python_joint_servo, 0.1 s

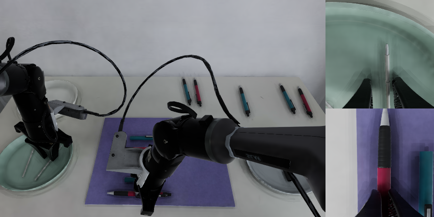R joints 47 117 -75 21 42 -57, 251 58 19, -2 30 -95, 100 0 -2, 10. L joints -1 113 -75 -2 62 18, 342 300 17, -15 5 -99, -29 -96 0, 20. Camera 15 2 512, 71 3 -70, 3 -100 -1
right.servo_j([0.819, 2.045, -1.316, 0.370, 0.728, -0.988])
right.gripper.move(0.010)
left.servo_j([-0.021, 1.967, -1.317, -0.040, 1.081, 0.319])
left.gripper.move(0.020)

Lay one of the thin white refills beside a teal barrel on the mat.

right.servo_j([0.817, 2.040, -1.312, 0.371, 0.725, -0.996])
right.gripper.move(0.000)
left.servo_j([-0.022, 1.975, -1.315, -0.050, 1.079, 0.320])
